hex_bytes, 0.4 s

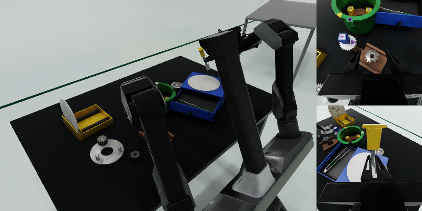R 245 481 1064, -91 42 5, 6 0 100, 10. L -18 585 722, 27 60 75, 94 1 -35, 64. Camera 694, 0 59 81, 100 0 0

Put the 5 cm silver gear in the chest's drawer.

800800800800800800FFF7A28088498008008004DC
